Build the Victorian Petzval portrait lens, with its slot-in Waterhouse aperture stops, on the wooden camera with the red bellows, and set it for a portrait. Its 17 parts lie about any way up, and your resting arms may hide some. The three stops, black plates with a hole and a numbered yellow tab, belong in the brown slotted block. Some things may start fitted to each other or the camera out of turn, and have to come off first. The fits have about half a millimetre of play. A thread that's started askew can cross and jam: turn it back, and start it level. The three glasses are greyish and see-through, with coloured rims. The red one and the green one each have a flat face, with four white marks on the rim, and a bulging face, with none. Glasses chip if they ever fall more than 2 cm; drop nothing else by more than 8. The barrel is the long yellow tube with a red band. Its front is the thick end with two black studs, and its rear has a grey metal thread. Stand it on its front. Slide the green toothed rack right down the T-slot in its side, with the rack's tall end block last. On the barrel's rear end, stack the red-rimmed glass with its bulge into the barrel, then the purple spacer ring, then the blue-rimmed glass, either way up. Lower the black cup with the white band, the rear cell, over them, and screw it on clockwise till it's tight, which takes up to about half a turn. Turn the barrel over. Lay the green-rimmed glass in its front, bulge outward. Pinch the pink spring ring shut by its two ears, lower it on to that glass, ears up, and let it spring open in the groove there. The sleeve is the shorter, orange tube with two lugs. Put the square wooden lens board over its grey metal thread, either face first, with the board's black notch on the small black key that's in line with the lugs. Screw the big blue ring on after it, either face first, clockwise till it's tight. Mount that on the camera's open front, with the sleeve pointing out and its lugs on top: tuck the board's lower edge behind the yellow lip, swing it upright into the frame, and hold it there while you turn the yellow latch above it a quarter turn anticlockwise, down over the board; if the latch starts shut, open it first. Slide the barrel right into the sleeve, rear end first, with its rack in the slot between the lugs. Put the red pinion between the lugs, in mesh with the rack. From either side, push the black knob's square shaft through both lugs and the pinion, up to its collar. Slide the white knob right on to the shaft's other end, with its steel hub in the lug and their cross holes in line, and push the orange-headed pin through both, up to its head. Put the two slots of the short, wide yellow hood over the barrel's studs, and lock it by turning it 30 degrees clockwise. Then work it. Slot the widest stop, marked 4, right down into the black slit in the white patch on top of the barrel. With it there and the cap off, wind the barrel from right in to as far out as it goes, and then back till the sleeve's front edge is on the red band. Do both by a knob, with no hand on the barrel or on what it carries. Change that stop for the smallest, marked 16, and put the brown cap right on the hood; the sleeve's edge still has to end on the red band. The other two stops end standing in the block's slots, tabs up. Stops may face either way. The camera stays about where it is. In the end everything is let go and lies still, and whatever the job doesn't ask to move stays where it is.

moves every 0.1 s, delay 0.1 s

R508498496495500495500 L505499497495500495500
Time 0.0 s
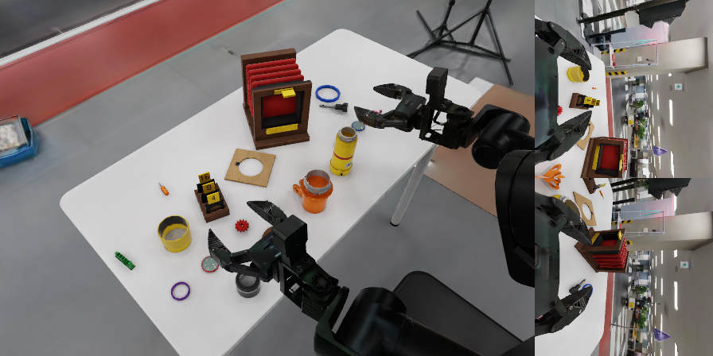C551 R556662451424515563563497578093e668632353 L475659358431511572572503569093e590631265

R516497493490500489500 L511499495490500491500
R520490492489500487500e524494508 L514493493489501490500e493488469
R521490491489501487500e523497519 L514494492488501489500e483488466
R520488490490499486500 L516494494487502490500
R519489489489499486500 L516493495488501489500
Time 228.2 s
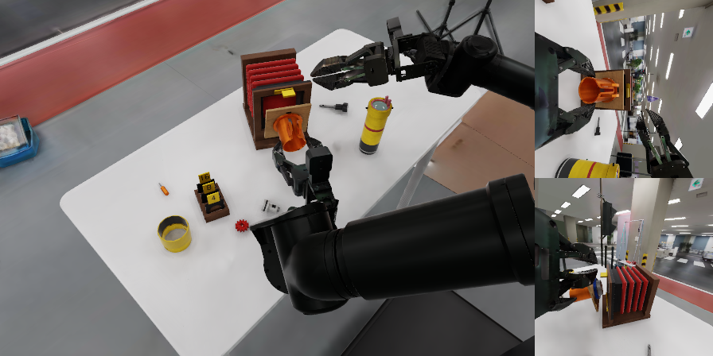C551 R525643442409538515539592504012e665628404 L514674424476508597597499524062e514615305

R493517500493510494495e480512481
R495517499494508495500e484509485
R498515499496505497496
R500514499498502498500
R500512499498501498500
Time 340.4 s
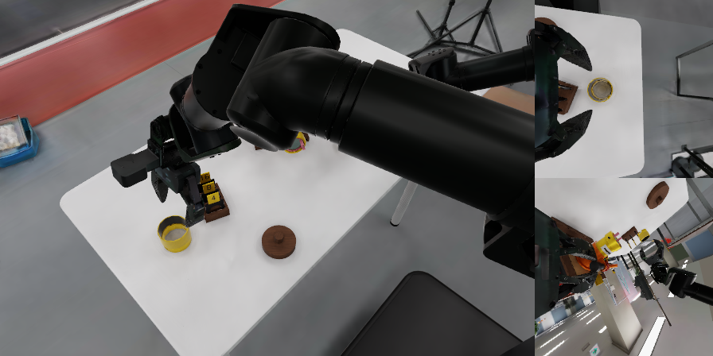C551 R522660437401508491489412546028e657614426 L447684365482597482430500571091e502565329

hold
Le498503496
Le498503496
L502501501
hold
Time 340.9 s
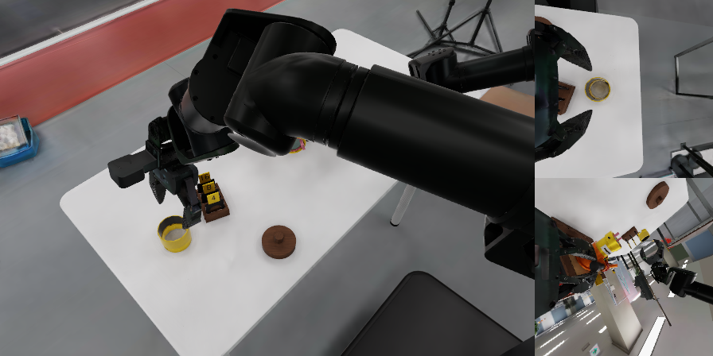C551 R522660437401508491489412546028e657614426 L446684365481597482430500572091e502565327

hold
hold
L500509499
L499516498500501499500
L499515498
L498512498
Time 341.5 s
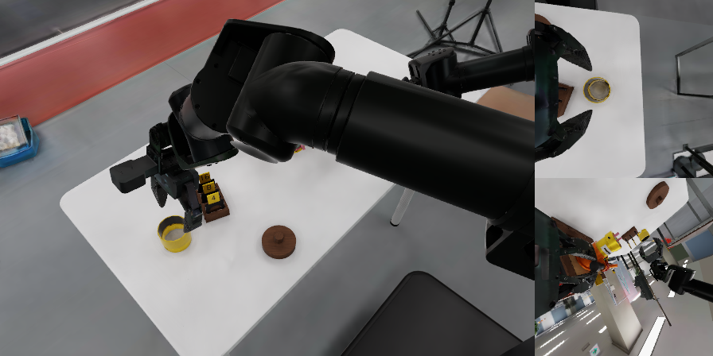C551 R522660437401508491489412546028e657614426 L446688364482597482431501572091e502568328

L499511499
L499510499
L499507500
L499506500
L499507500
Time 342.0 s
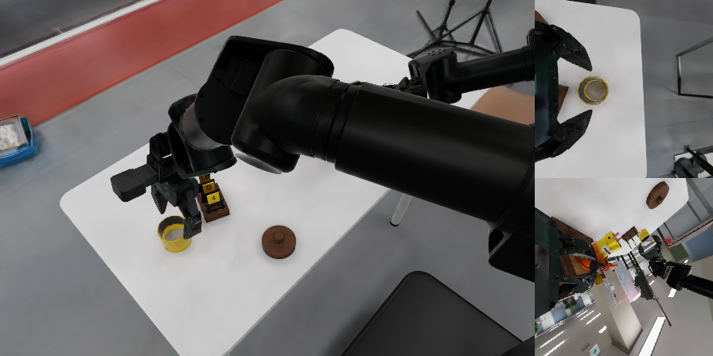C551 R522660437401508491489412546028e657614426 L446692363482597482431501572091e503573328

L498507500
L498507500
L499505500
L500502500
hold
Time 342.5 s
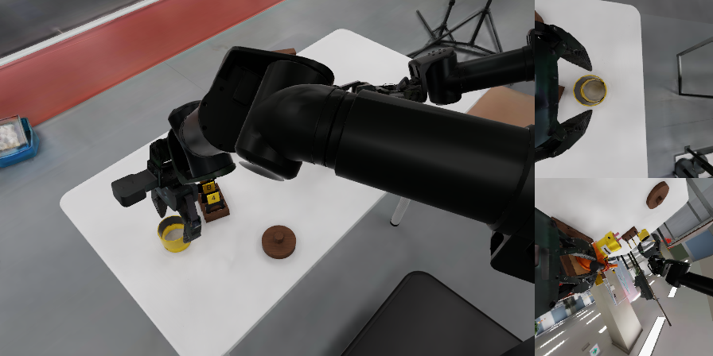C551 R522660437401508491489412546028e657614426 L445695363482597482431501572091e503576328

L500500501500501500460
L500500501500501500460
L500500501501500500460
L500500501501500500460
L500499501500500500460
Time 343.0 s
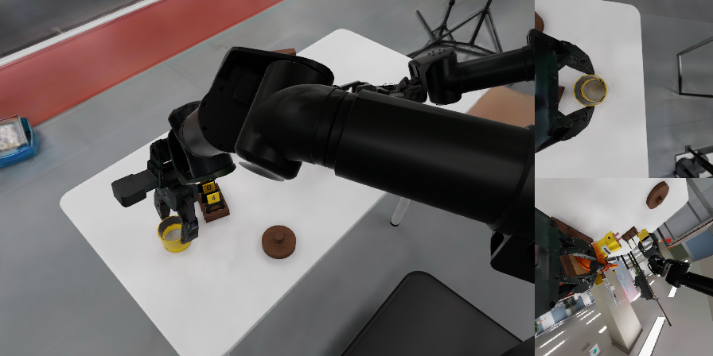C551 R522660437401508491489412546028e657614426 L445695363482597482431501573072e503576328

L499499501500500501460
hold
hold
hold
hold
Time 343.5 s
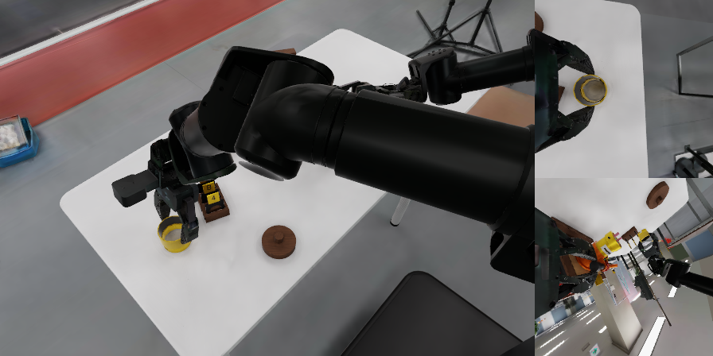C551 R522660437401508491489412546028e657614426 L445695363482597482431500573072e503574328

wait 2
L500487500
L500474500
L502459501504501501490
L506452502507501503490
L515448503511501504490
L520448505513502505490
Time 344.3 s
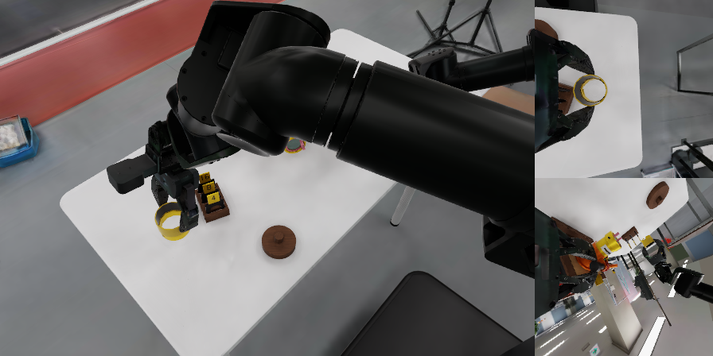C551 R522660437401508491489412546028e657614426 L447679363479597490432493573072e499558321

L526461506515502505490
L530474509516503505490
L523488504509502502490
L523495507510502503490
L527497512515502506490
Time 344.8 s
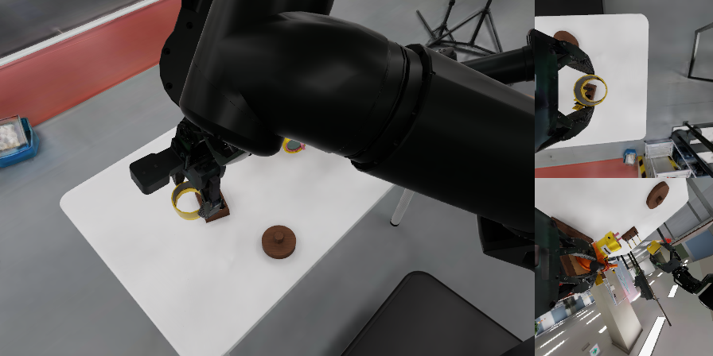C551 R522660437401508491489412546028e657614426 L458665367469594513436470571072e497542305

L539501510516503504490e497503481
L539502512516503505490e496508485
L537502510516502505490
L540505509516503504490
L539505509516503505490
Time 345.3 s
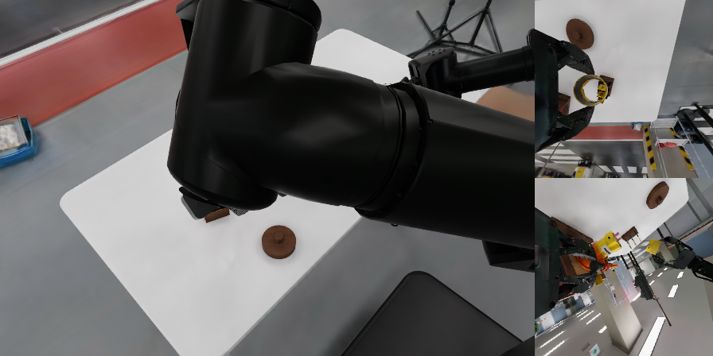C551 R522660437401508491489412546028e657614426 L474664374459581542445441559072e495546297

L539506509515502505490
L539507509515502504490
L539507509516503504490
L539508508515503504490
L540508508515502504490
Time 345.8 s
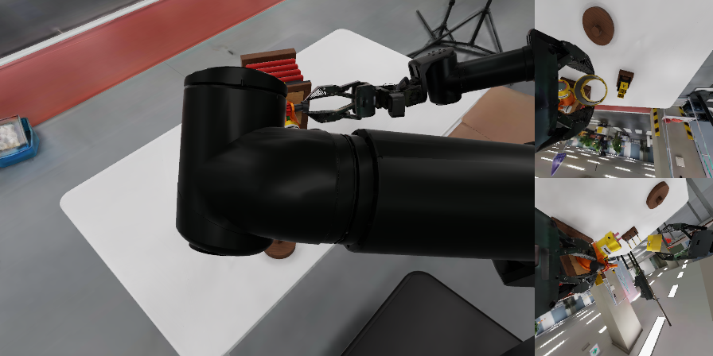C551 R522660437401508491489412546028e657614426 L491664380453558566456420540072e493561297

L540507509516503505490
L540509509515503504490
L537511511514502504490
L535510515515502505490
L522509509509501502490
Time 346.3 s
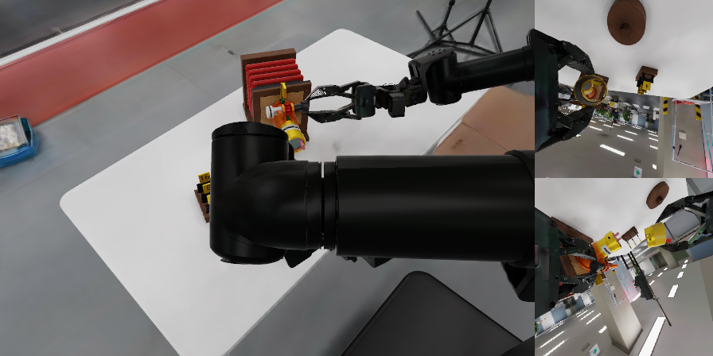C551 R522660437401508491489412546028e657614426 L509665387451530582467407515072e496581305

L514512512506501501490
L509509521508501503490
L511510522508501503490
L509509517506501502490
L505508513504500501490
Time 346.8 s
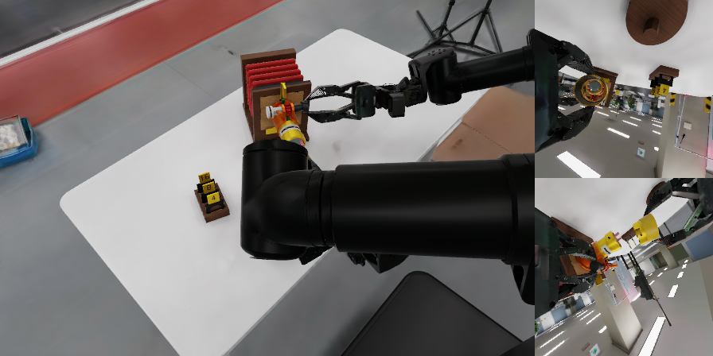C551 R522660437401508491489412546028e657614426 L516669396452516586472404502072e502594312

L502506511503500501490
L502504510503500501490
L502503508e505512496
L502503507502500501490e505512494
L500504505
